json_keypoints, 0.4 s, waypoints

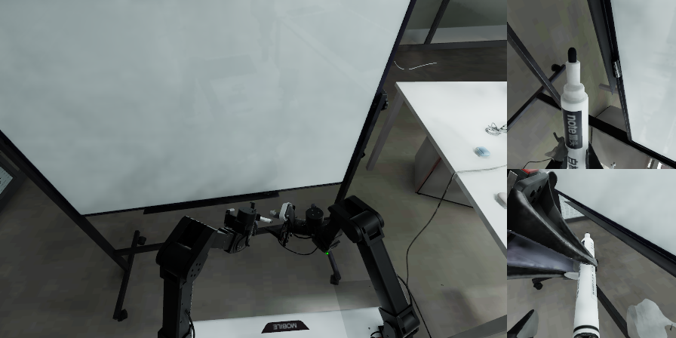R 408 5 -10, 37 91 -17, 93 -38 -2, 60. L 427 60 -1, 73 -29 -62, 58 -23 78, 14. Camera -126 76 872, 68 -2 -73, -6 -100 -3
{"right": {"points": [364.1, -104.7, 10.1, 371.4, 20.1, -9.1, 445.4, -10.1, -11.0]}, "left": {"points": [339.5, 95.0, 73.0, 436.6, 56.1, 11.9, 416.9, 63.9, -14.9]}}

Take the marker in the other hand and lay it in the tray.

{"right": {"points": [346.1, -143.7, 14.0, 353.8, -18.8, -4.4, 428.0, -49.2, -5.7]}, "left": {"points": [361.9, 152.8, 75.0, 457.3, 127.0, 6.2, 444.9, 130.2, -9.2]}}
